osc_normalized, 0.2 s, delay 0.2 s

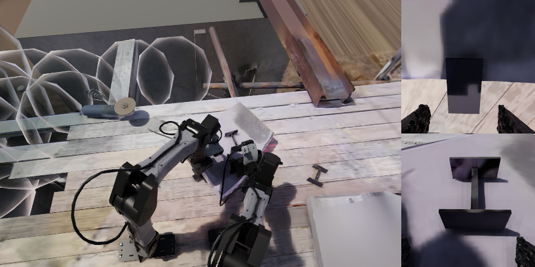R 288 -212 98, 86 23 -46, 23 -97 -4, 84. L 248 -48 113, 1 0 -100, -88 -47 -1, 53. Camera -111 -38 932, 52 -4 -85, -10 -99 -2

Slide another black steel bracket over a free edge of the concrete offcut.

[0.030, 0.008, -0.017, 0.002, 0.001, 0.004, -0.78, 0.001, -0.001, 0.037, 0.000, 0.000, 0.000, -0.14]
